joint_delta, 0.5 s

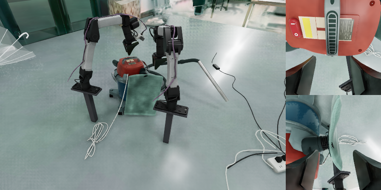R joints 29 106 93 -83 2 92, 267 -125 462, -7 -8 -99, -89 -45 10, 65. L joints -31 111 111 -77 5 20, 330 111 510, 15 -19 -97, -78 -62 0, 62. Camera -770 -395 1040, 74 26 -62, 33 -94 0

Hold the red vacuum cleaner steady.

R516525481502472561499 L495506493504503510499
